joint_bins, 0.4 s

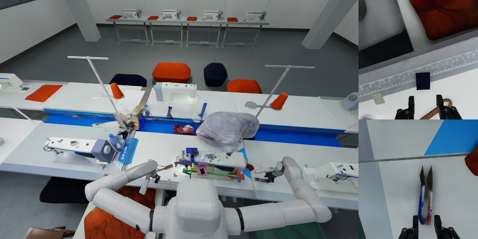R joints -37 101 -1 -72 17 -12 56, 282 -625 70, 0 0 -100, 99 -15 0, 25. L joints -107 69 130 -121 40 -51 -51, 289 268 71, 0 0 -100, 37 93 0, 34. Camera -42 72 1210, 64 0 -77, -1 -100 -1

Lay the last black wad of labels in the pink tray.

128 128 128 128 128 128 128 91 139 123 129 133 142 135 138 150
